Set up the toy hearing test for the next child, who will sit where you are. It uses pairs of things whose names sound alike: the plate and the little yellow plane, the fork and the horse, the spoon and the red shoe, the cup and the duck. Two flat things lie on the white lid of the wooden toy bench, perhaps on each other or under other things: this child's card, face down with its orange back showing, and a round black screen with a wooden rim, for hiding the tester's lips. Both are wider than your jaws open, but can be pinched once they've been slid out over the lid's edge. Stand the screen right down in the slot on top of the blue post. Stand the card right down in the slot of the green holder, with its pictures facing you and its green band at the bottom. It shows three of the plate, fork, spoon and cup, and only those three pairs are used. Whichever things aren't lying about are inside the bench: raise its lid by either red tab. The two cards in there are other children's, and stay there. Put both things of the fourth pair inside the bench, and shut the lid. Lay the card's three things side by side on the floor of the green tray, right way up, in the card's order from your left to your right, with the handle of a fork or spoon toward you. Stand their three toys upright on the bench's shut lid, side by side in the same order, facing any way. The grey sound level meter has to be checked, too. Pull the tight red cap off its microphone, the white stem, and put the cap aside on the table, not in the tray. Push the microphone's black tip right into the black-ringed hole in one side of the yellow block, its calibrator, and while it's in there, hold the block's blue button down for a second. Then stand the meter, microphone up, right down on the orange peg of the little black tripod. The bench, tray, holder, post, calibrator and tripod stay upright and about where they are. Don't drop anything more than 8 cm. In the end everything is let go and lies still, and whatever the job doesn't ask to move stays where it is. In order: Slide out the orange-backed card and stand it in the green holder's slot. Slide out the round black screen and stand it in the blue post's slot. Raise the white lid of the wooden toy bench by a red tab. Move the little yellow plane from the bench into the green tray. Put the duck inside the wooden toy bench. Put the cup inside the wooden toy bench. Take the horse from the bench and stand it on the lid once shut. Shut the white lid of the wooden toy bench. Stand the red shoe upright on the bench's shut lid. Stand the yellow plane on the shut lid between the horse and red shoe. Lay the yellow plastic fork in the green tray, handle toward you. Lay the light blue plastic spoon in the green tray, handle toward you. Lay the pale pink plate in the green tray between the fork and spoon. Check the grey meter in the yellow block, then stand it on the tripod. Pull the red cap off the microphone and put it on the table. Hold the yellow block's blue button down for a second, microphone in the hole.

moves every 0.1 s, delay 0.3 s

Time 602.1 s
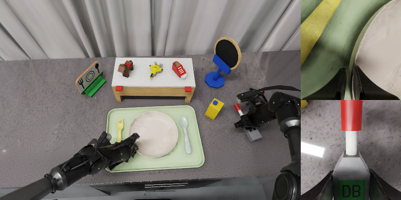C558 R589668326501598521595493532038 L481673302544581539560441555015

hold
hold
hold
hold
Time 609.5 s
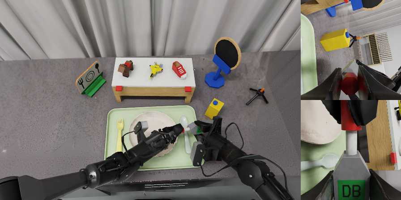C558 R534651314456550575509420559038 L520645311579521558534407487018

L492499492498497501490
L487498489497496502490
L483497487497496502490
R503499502 L481497486498496502490
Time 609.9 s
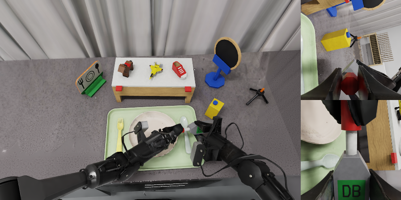C558 R534651314456550575509420559038 L520645311578522559535407488018

R505500504 L480497486498497501490
R503500503 L482498484498498502490
R499502499 L485498485
R497505497 L487498487
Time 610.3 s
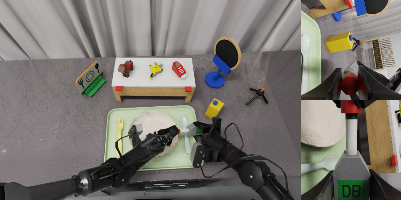C558 R534651314455550574509420559038 L514644308574525563537407493018

R496504497498497499490 L491500489
R496504497498497499490 L493501490500502502490
R497504497 L494502491500502503490
R498503498 L494502491500502503490
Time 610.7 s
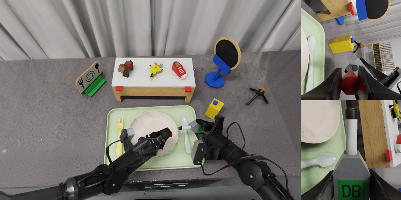C558 R535650315457548577511419557038 L508641305572525565537407496018

R499502499 L495503491500503503490
L498504492500503502490
L498505492499503502490
L498505492499503503490
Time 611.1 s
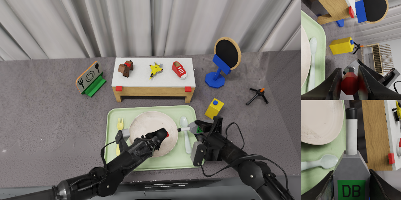C558 R534651314456549575509419558038 L505640304571525566537407496018

L499505492500503503490
L501506493500503503490
L502507494500503503490
L503506494500503502490
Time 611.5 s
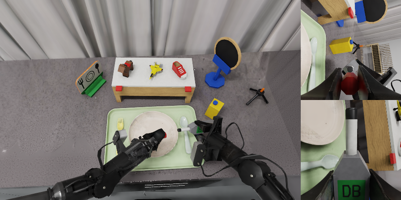C558 R534651314456550575509420559038 L504639304571525566536407496018

L503506494500503502490
L503506494499503502490
L503505494500503502490
L503504495500503502490
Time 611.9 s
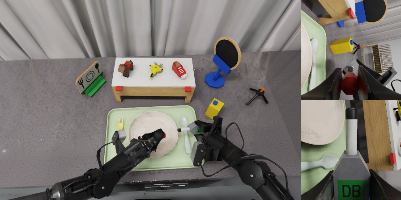C558 R534651314456550575509420559038 L503639303571526566537407496018

L502502497
hold
hold
hold
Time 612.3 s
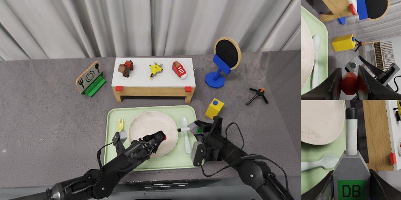C558 R534651314456550575509420559038 L504641302572527564538408495018

hold
R505501500499502500490 L494502502501500502490
R509502500498504500490 L487505504502501505490
R518505499496508499490 L474510507503502510490
R525506497494511497490 L465515508505502515490
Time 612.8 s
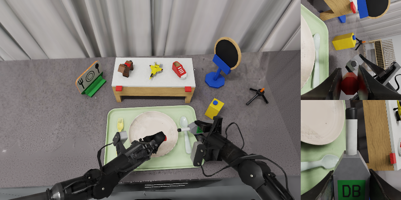C558 R534651314456550575509420559038 L504641302572527563539408495018

R524504496495510497490 L469514506504502514490
R529503494495511497490 L468516506504502515490
R533502493495513497490 L464517508504502517490
R530501494496512497490 L467517507503501516490
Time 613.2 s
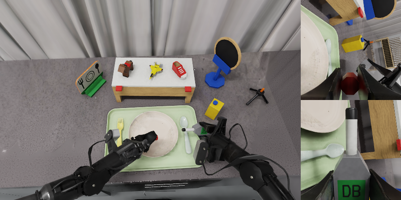C558 R540654314463556574513424564038 L496644303571533563548413492018

R532502493495513497490 L466518507502501517490
R536503491494514496490 L463519507501500519490
R531502492495512497490 L468517506501500516490
R532503493494513496490 L467518506499499517490
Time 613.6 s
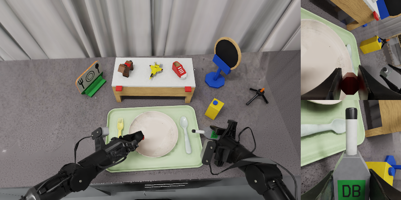C558 R549656311475563573519429568038 L485648305566542563562422487018

R536504493493515495490 L464520507497498518490
R530503495495512496490 L471516506497497514490
R533505499494513495490 L471514507496498514490
R536507503492514495490 L468513509496497516490
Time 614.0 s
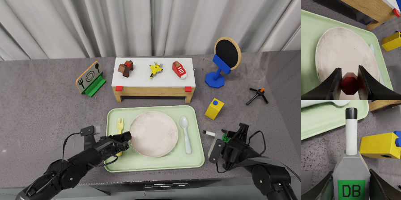C558 R561659308490571570529435570038 L471654307555555563578440484018

R528504504494511496490 L476509507496498512490
R530507510493512496490 L476510507495499513490
R533509516491514495490 L473512507493498514490
R529507515493512495490 L477512506493499512490
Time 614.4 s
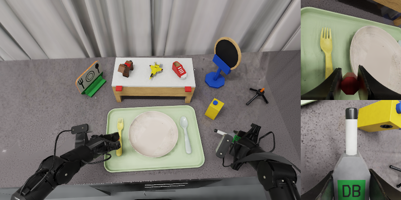C558 R571660308503576565538439569038 L461658308543566562588455487018

R529506520493511495490 L477515506491499513490
R529506526493511495490 L476516506490499514490
R526504525494510495490 L479515505491499512490
R518503524496508495490 L475517505488500514490
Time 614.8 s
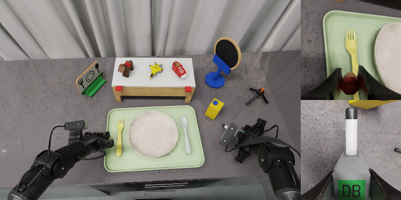C558 R579663313513582556546445570038 L452660310531575559594468490018

R511502523497506495490 L472519505486500516490
R502500519498503495490 L469519504484500517490
R495498514500501496490 L470519502483500516490
R496497506500499496490 L479515500486500511490
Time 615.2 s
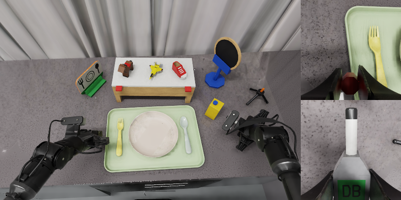C558 R585665321520585549552449568038 L445663312520583553598481492018

R498496502500499496490 L486513498488500507490
R499495501500499496490 L489512497490500506490
R501495500500499496490 L492510496492500504490
R503496498500499496490 L495509496493499502490
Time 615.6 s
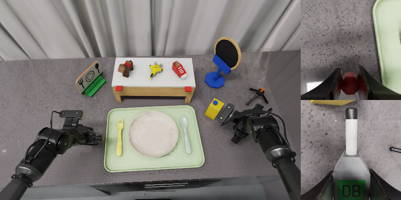C558 R582666327521585548554449567038 L436667314505591541600497493018

R504496497499498495490 L498508495494499500490
R504496497499498495490 L499508495494499500490
R504496497499498495490 L500508495494499500490
R504496497500498495490 L500508495494499500490
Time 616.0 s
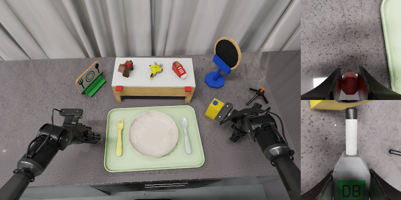C558 R582666327521585548554449567038 L434667314502592539600501493018

R504496497500499497490 L500509495496499499490
R502496497 L501510497
R501497498 L501513497
R501498499 L502515498
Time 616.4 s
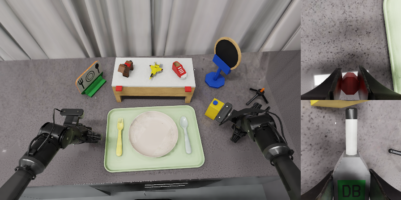C558 R582666327523585547552448568038 L434669314501593536600501493018

L502515500
L503512500
L503511500
L502511500
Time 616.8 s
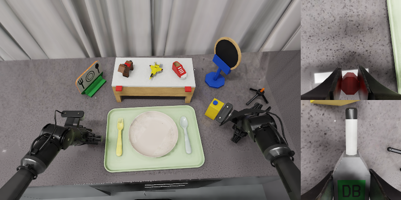C558 R582665327523585547552448568038 L433672313501594535600501493018

L502510499
L502509499
L502508499
L502506499
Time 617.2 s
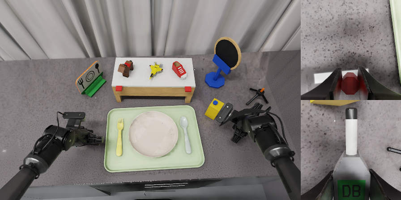C558 R582665327523585547552448568038 L434675313502594535600501492018

L502505499
L502504499
L502504499
L502504499499500499514
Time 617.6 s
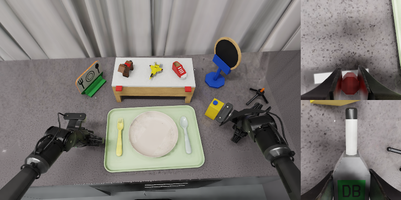C558 R582665327523585547552448568038 L434676313502594535600501492018

L502503499
L502502499
L501502499500500500490
L501501500500500500489
L501500500500500500495
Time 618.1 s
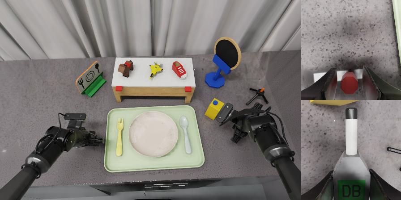C558 R583665327523585547552448568038 L434676313502594534600501492031

hold
hold
hold
L500500500500500500517
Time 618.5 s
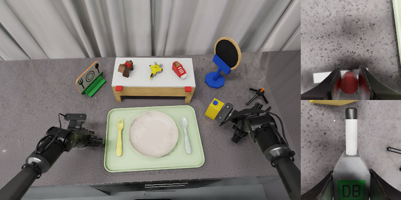C558 R583665327524585547552448568038 L434677313502594534600501492021

L500500500500500500517
L500500500500500500508
hold
hold
hold
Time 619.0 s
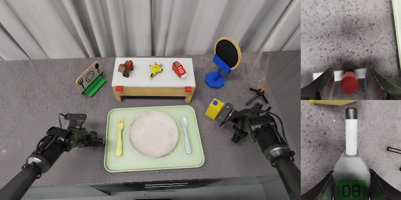C558 R583665327524585547552448568038 L434677313502594534600500492037

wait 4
L500498500
L500496499
L499490497
L499484495
L500476492
L501471491501501500500
L508472492503504500500
L515475494505508499500
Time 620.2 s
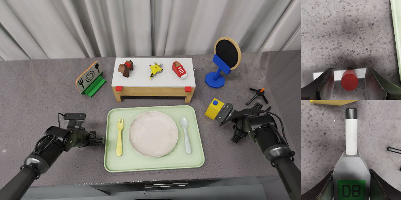C558 R583665327524585547552448568038 L434673312502594534600501493037

L526481498509512498500
L535485502512516498500
L541486505514518497500
L542487507515518496500
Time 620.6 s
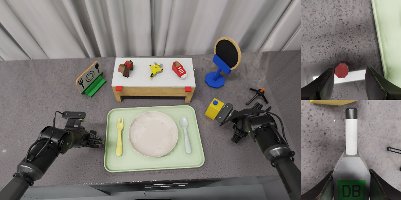C558 R583665327524585547552448568038 L439666310506592538599500485037

L529489506511512496500
L530488507511511496500
L535487507512513495500
L532488507511512496500
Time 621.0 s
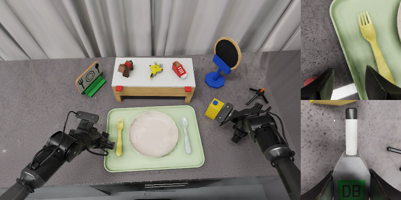C558 R583665327524585547552448568038 L451664311516587546595499468037

L535488508512512495492
L538488509512513495492
L538487509512512494500
L540485509512511493494
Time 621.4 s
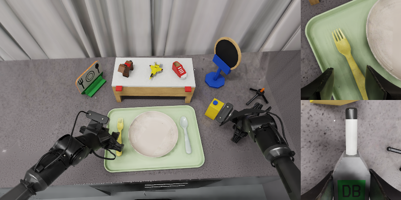C558 R583665327524585547552448568038 L461661312526582552590499456036

L543483509513512493494
L545481510513512492500
L547478511513511491494
L548477511513511490494
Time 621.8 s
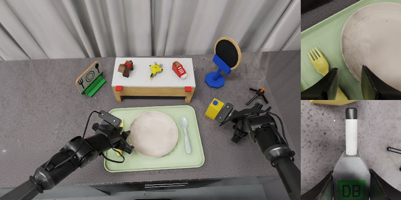C558 R583665327524585547552448568038 L474660313537575554583500444025

L549475510513511489500
L535477508511508491500
L536477508510508490493
L541476508511509489493
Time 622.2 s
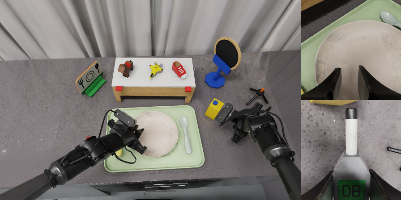C558 R583665327524585547552448568038 L486659315547569556576501435019

L548475509512510488500
L537475507511507489500
L537474506511507489500
L541474507511508488500
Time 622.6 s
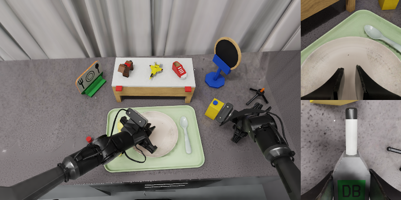C558 R583665327524585547552448568038 L499658317556562555569501428013

L549473507512509486500
L537472505510507487500
L537472505510507487493
L541471505511507486493
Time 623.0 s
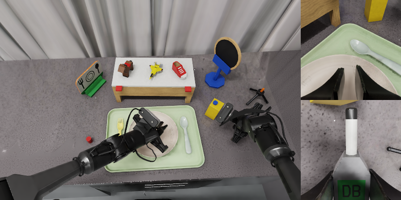C558 R583665327524585547552448568038 L508658319562557554565502424013

L548471506512508484500
L536469504510506486500
L532468505510506486496
L530466504509505485500
